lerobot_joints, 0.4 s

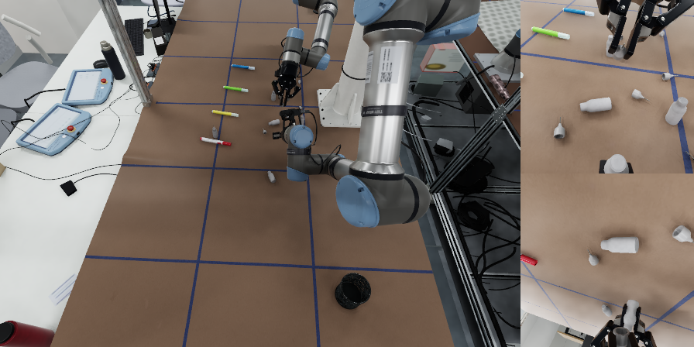R joints 15 -52 82 -20 95 166, 317 121 132, 16 82 -56, -96 -1 -29, 15. L joints -22 -92 -92 -176 -104 -9, 304 236 60, 12 -70 -71, -99 -16 0, 20. Camera 383 1114 1006, 2 -57 -82, -100 -3 0
{"right_j1.pos": 14.9, "right_j2.pos": -52.2, "right_j3.pos": 81.5, "right_j4.pos": -19.6, "right_j5.pos": 95.2, "right_j6.pos": 166.4, "right_grip.pos": 17, "left_j1.pos": -21.8, "left_j2.pos": -92.4, "left_j3.pos": -92.3, "left_j4.pos": -175.6, "left_j5.pos": -103.7, "left_j6.pos": -8.7, "left_grip.pos": 23}

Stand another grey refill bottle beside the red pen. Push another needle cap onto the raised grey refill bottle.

{"right_j1.pos": 16.7, "right_j2.pos": -48.9, "right_j3.pos": 72.2, "right_j4.pos": 4.2, "right_j5.pos": 94.6, "right_j6.pos": 177.1, "right_grip.pos": 0, "left_j1.pos": -21.8, "left_j2.pos": -92.4, "left_j3.pos": -92.3, "left_j4.pos": -175.6, "left_j5.pos": -103.7, "left_j6.pos": -8.7, "left_grip.pos": 0}
